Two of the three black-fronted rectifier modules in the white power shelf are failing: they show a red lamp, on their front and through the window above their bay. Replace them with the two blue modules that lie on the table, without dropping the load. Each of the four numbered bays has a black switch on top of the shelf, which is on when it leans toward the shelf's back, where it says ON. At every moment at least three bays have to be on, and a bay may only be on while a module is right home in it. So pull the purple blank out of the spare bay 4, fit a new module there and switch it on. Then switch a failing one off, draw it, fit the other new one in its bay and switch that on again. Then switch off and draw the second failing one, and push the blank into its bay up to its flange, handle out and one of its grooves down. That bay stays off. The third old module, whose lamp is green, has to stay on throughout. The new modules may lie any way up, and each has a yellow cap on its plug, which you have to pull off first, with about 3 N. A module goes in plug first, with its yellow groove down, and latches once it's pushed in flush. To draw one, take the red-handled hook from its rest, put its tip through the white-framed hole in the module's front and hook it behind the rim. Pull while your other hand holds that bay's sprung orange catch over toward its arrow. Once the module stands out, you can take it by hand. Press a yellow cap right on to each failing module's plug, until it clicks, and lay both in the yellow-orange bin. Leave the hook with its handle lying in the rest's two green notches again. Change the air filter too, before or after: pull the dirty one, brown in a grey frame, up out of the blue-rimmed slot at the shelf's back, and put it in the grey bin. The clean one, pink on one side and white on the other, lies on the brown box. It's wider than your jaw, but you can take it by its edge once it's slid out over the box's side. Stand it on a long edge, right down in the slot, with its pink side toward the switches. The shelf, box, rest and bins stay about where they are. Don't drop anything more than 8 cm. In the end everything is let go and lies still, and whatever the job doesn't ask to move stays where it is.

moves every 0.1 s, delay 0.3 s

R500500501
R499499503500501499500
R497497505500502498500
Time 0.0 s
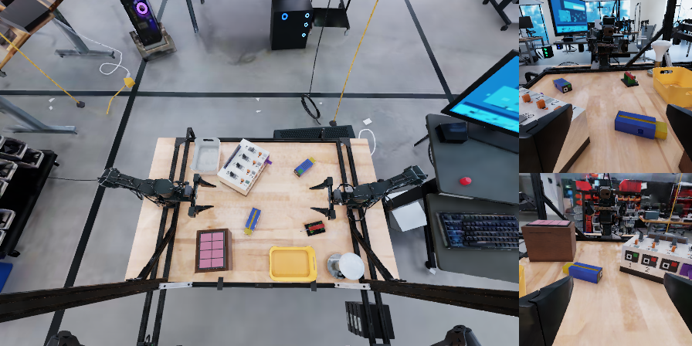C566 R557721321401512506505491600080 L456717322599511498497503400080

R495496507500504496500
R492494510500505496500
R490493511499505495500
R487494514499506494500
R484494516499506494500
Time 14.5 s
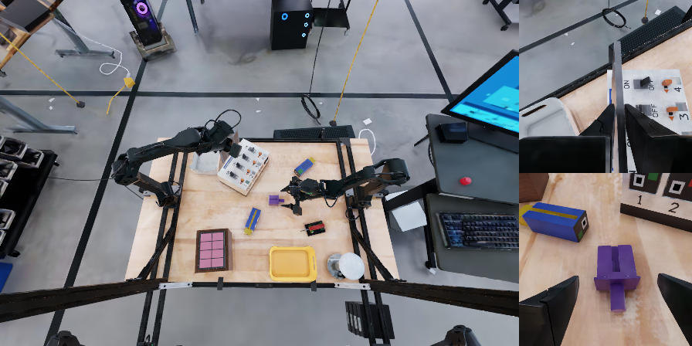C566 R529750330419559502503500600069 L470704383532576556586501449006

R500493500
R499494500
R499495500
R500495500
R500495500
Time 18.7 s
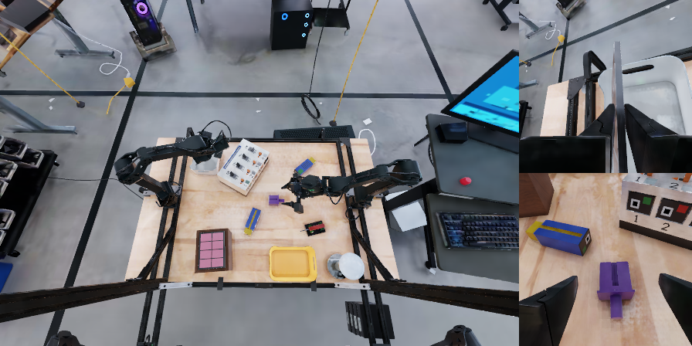C566 R529740330419559502503500600071 L433725391470568566590543497006

L500516500
L500515500
L500515500
L501515500
L500514500
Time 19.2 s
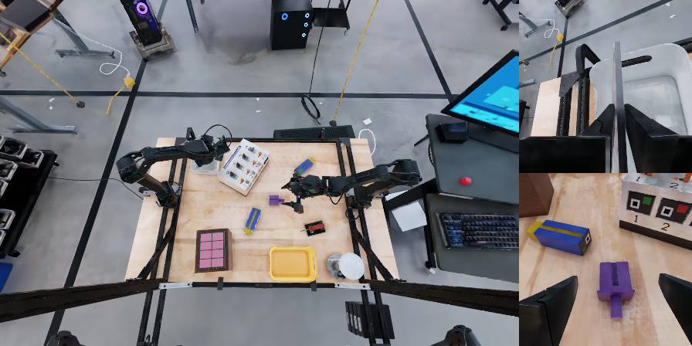C566 R529740330419559502503500600071 L433732391470568566590543497006

L500511500
L500509501
L500506500
L500504500
L500502500500500500525
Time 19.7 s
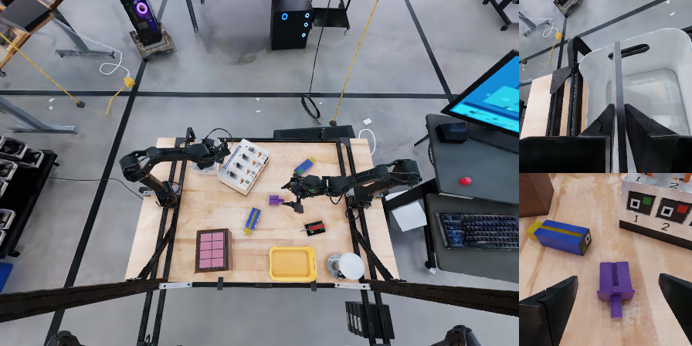C566 R529740330419559502503500600071 L433739391470568566590543497006

L500501500500500500525
L500501500500500500519
hold
hold
hold
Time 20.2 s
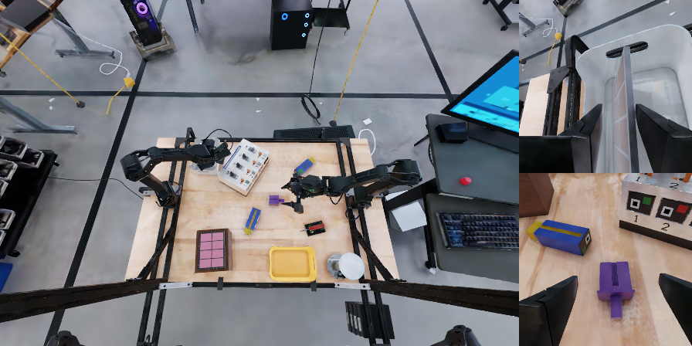C566 R529740330419559502503500600071 L433740391470568566590543497028

hold
L503487492
L506472485
L505461489500500500535
L500459496499500500535
L500457501500500499523
L500457500500500500506
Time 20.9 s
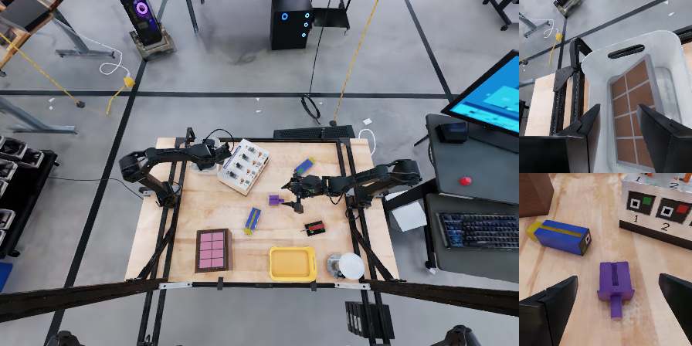C566 R529740330419559502503500600071 L434733388470568566590543496035

L500474500
L500491500
hold
hold
hold
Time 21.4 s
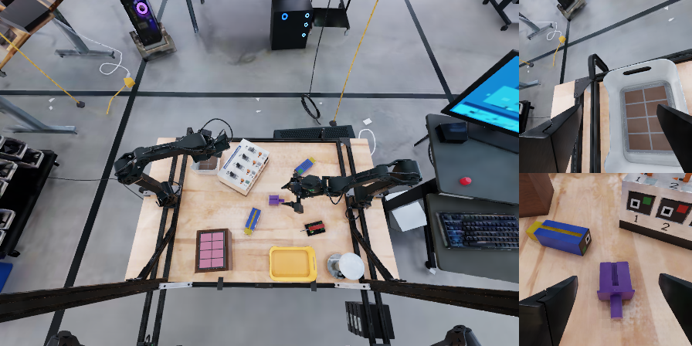C566 R529740330419559502503500600071 L434716387470569566590543496064

R502501504499508500500
R505503509497516500500
R507503512496521499500
R507503513497521499500
R506503512497520499500
R506503512497520499500
R506502511497520499500
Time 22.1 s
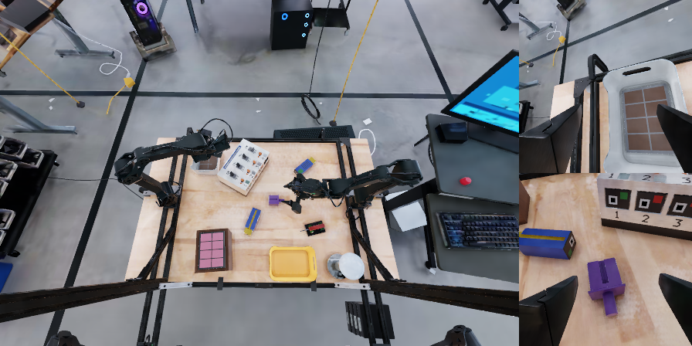C566 R531741333422560517524503597071 L435716388470569566590543496064

R507503511497520499500
R506503511497520499500
R506503512497521500500
R507503511497520499500
R507503512497520499500
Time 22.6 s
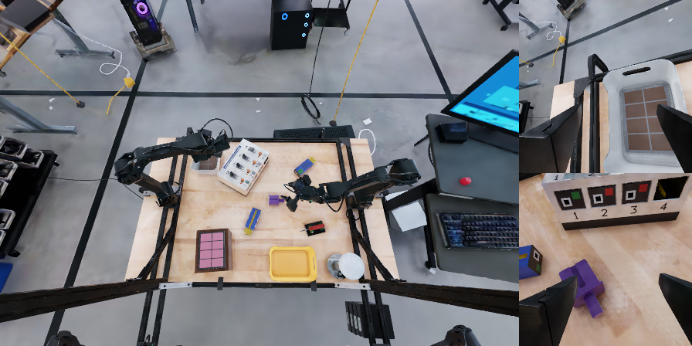C566 R534742339433562540555506583071 L435716388470569566590543496064

R507503511497520499500
R507503511497520499500
R507502510497520500500
R507503510497520499500
R506502510497520500500
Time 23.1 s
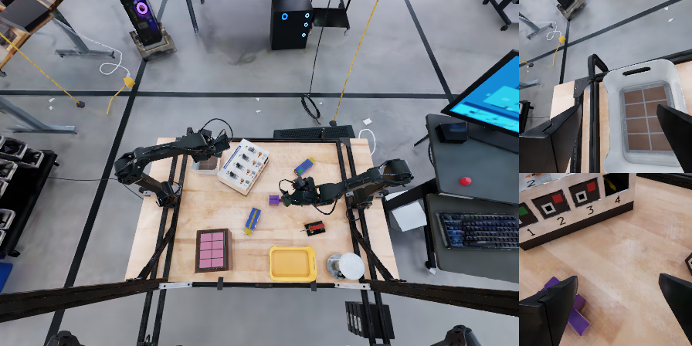C566 R537744345451565558581508558071 L435716388470569566590543496064

R507502511497520499500
R507503511497520499500
R507502510497520500500
R507503510497520500500
R507503511498521499500
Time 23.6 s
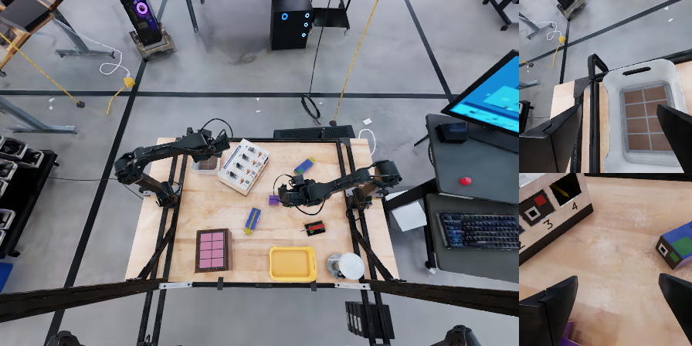C566 R540745350475569568596509527071 L435716388470569566590543496064

R507503510498520499500
R508503510497520498500
R508503510497520498500
R507502509497519499500
R506502506498512499500
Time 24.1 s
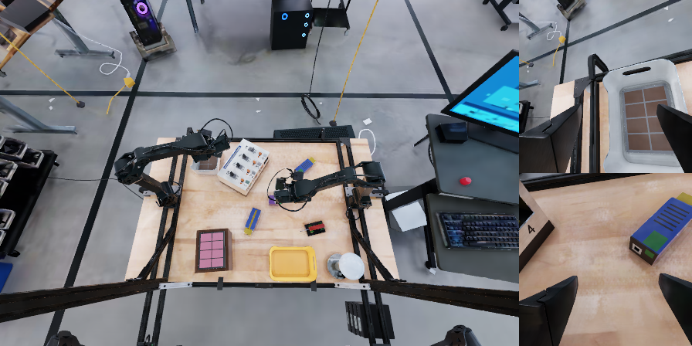C566 R543746355500572570599508492071 L435716387470569566590543496064

R505502505498511499500
R504502505498512499500
R504501506498513500500
R505501505498512500500
R504502505498511499500
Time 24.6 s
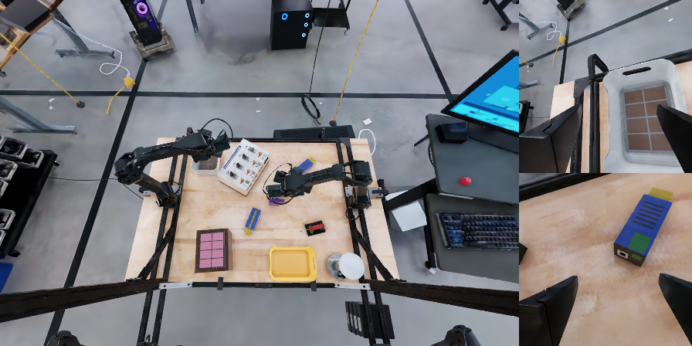C566 R546747359519574564594505466071 L435716387470569566590543496064

R504502504499510499500
R503501504499509500500
R502501504499508500500
R502501504499508500500
R503501504499509499500
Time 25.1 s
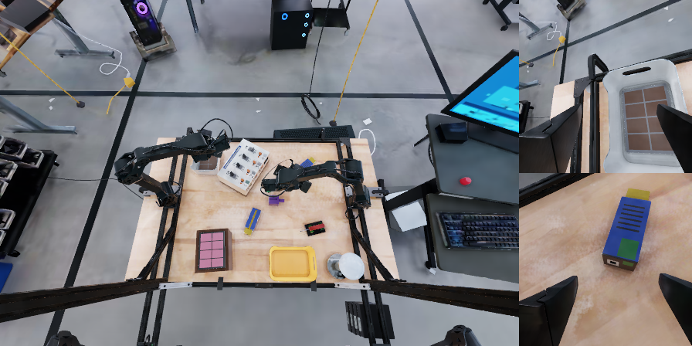C566 R548748361532575557585504448071 L435716387470569566590543496064

R503501503498508499500
R503501504499508500500
R503501503499508500500
R503501503499508500500
R503501503499508499500
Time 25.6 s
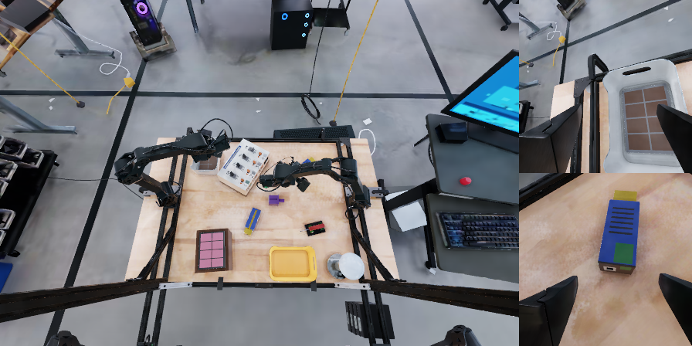C566 R549749363540576551577502436071 L435716387470569566590543496064

R503501504498508499500
R502501504499508500500
R502501502499505500500
hold
hold
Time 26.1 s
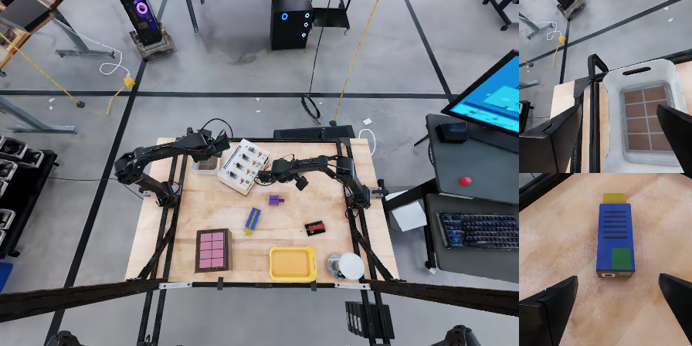C566 R551749365547577544568500426071 L435716387470569566590543496064

hold
hold
R503505502
R505510504
R507513505
R507512506
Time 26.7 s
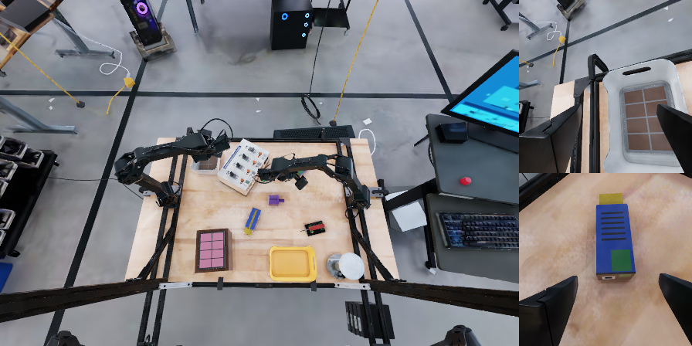C566 R551749366549577542565500424071 L435716387470569566590543496064

R507512506
R507512506
R506512506
R505509505
R504507503
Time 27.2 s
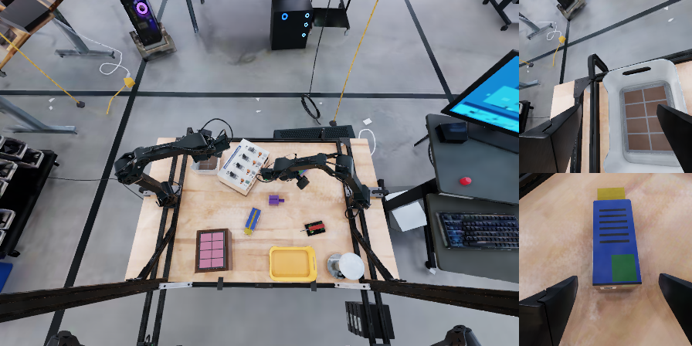C566 R554755368549577541565500424071 L435716387470569566590543496064

R504507503
R503505502500499500460
R502502501500500500460
R500500500500500500471
R500500500501500500486
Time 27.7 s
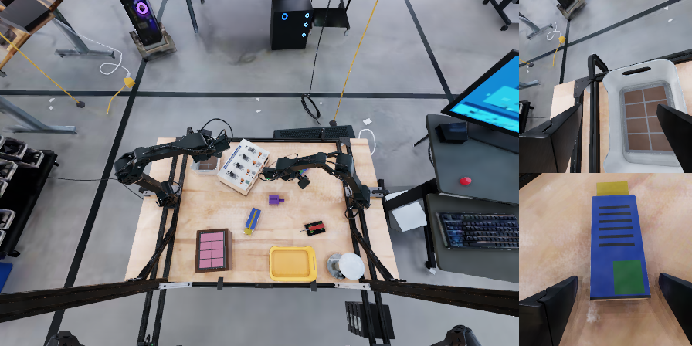C566 R556759370548577541565500424071 L435716387470569566590543496064

R500500500500500500486
R500500500500500500486
R500484500
R501470499
R501462500
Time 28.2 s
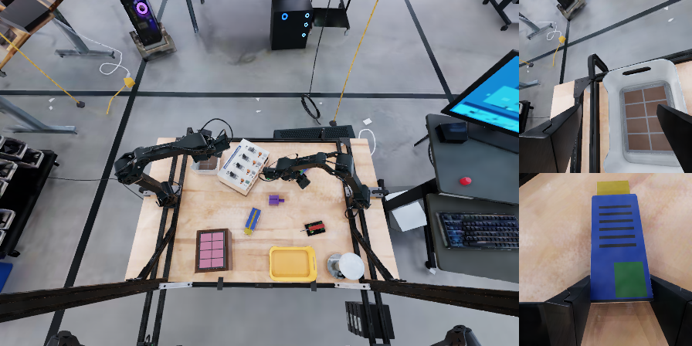C566 R557760370548577541565500424044 L435716387470569566590543496064

R501462500
R501478500
R500493500
hold
hold
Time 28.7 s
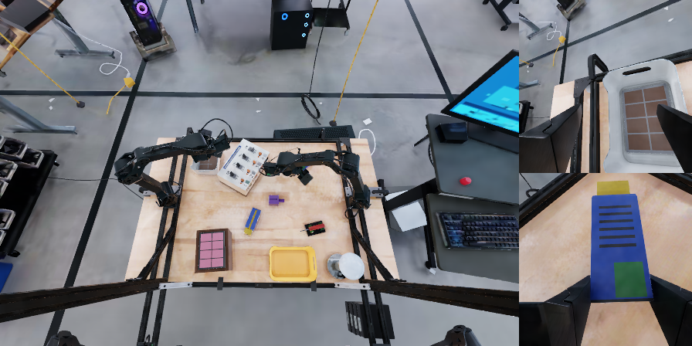C566 R557745370548577541565500424044 L435716387470569566590543496064

hold
R500500500500499500490
R496500497499496500490
R492499492497492501490
R489497487496486501490
R486498483495482502490
R482497478494478502490
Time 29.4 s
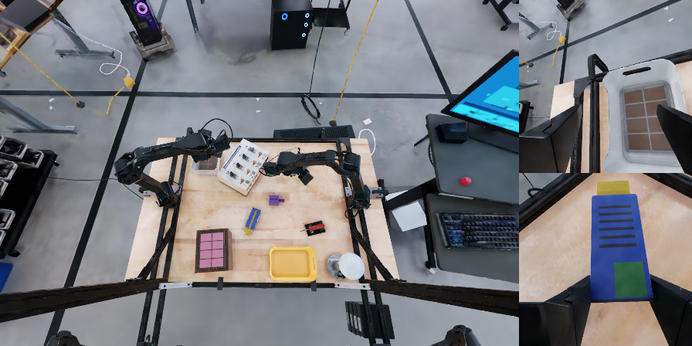C566 R556745370547578542568499426044 L435716387470569566590543496064

R480496475494474502490
R479494471494470502490
R479494467494468502490
R479493464495466502490
R479492460496464502490
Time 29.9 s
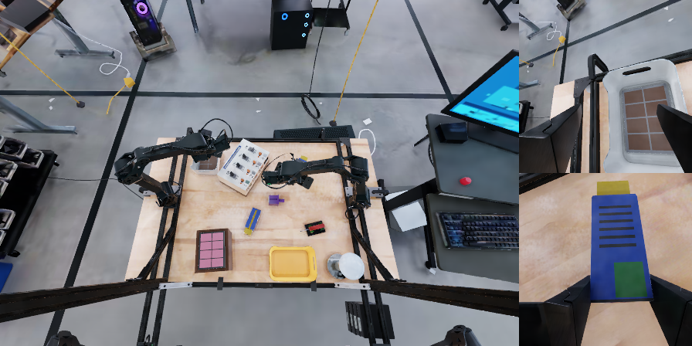C566 R549743361530583547587496451044 L435716387470569566590543496064

R481490458497462502490
R483489456498462503490
R485489454499461503490
R488487454501461503490
R491486454502462504490
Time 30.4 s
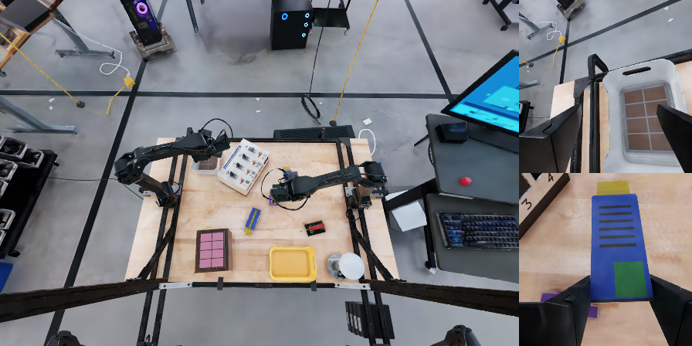C566 R538739340495588548599497516044 L435716387470569566590543496064

R494486455503464504490
R497487457504466504490
R499486460504468504490
R501487464504471505490
R502488469504475505490
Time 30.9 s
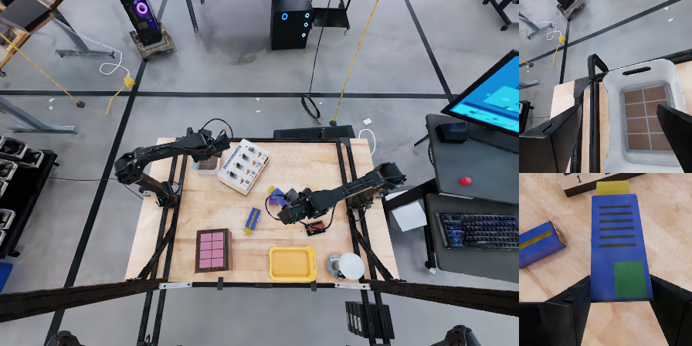C566 R534733317462586534569501573044 L435716387470569566590543496064

R503490472504479505490
R502491478503483504490
R503493484503487503490
R501495491501492502490
R500497496500497501490
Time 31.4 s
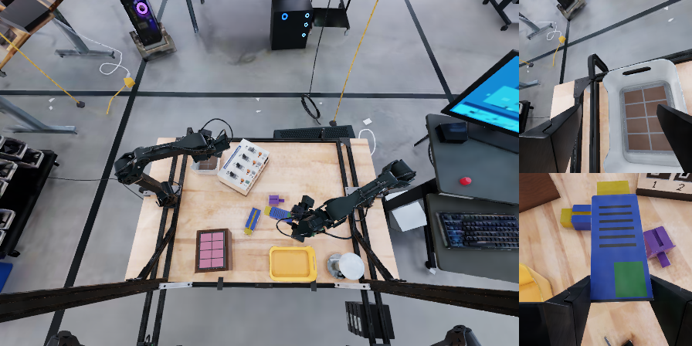C566 R535727301444581518530500595044 L435716387470569566590543496064

R500499500
hold
hold
hold
hold
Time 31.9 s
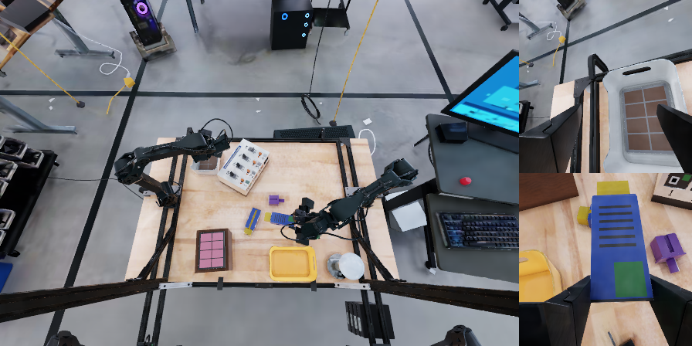C566 R535726297441579514521499598044 L435716387470569566590543496064

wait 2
L506503498499503499500
L524508491496510497500
L548514480491521493500
L571518466488532491500
L587518451487541488500
L594515432487549487500
L594508413488555486500
L586500397490559486500
